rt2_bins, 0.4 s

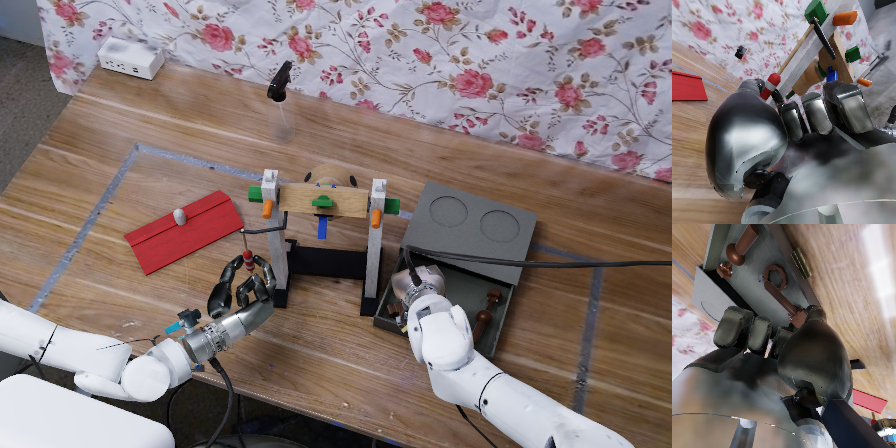R 536 -189 76, -2 5 -100, -98 -21 1, 31, tips 1 -151 239, 1 -194 241, 9 -149 145, 31 -152 138, 49 -153 126. L 500 99 164, 92 36 17, 36 -93 1, 14, tips -30 159 223, -30 183 221, -17 159 128, 3 162 122, 21 171 111. Camera -113 -283 1311, 53 19 -83, 33 -94 0

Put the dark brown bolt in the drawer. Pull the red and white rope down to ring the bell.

0 179 119 117 134 129 147 194 128 128 128 128 128 128 128 128 128 128 128 128 128 128 128 128 128 128 128 128 128 245 128 128 128 128 128 128 128 128 128 128 128 128 128 128 128
